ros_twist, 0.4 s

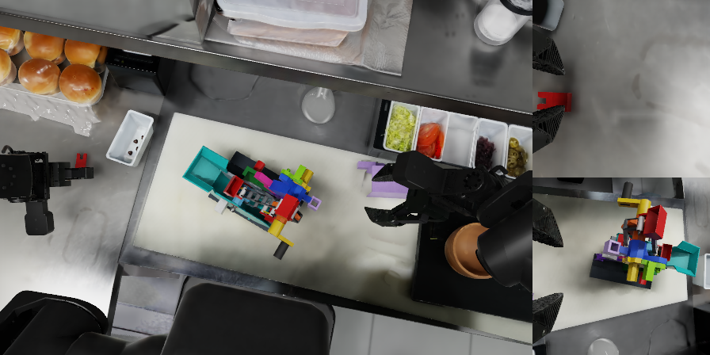R 365 -170 282, 5 52 -85, 100 -8 1, 55. L 310 516 38, 27 1 -96, -24 97 -6, 37. Camera 153 -9 1110, 23 6 -97, 23 -97 0

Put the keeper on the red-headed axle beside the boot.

right_twist: {linear: {x: 0.000, y: 0.000, z: 0.000}, angular: {x: 0.00, y: 0.00, z: 0.00}}
right_gripper: {position: 0.056}
left_twist: {linear: {x: 0.003, y: 0.028, z: 0.008}, angular: {x: 0.10, y: 0.04, z: -0.02}}
left_gripper: {position: 0.038}
